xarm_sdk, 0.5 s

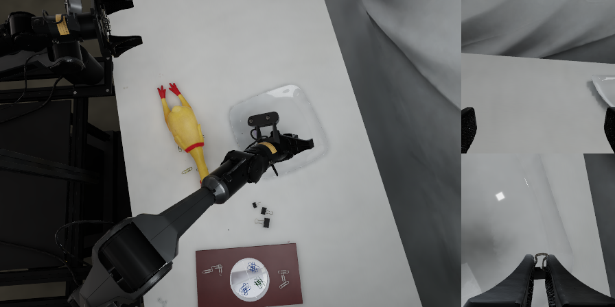R 512 -27 80, 69 28 -67, 72 -22 65, 9. L 182 309 196, 98 5 -18, 6 -100 5, 100. Camera 319 -160 757, 4 19 -98, 98 -21 0
right.set_servo_cartesian([512.1, -27.1, 79.8, 135.6, -20.5, 92.1])
right.set_gripper_position(80)
left.set_servo_cartesian([181.9, 308.6, 196.3, 165.6, -79.2, 17.5])
left.set_gripper_position(850)

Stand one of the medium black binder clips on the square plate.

right.set_servo_cartesian([553.3, -7.2, 50.3, 162.8, -63.4, 61.7])
right.set_gripper_position(0)
left.set_servo_cartesian([181.9, 308.5, 196.4, 165.6, -79.2, 17.5])
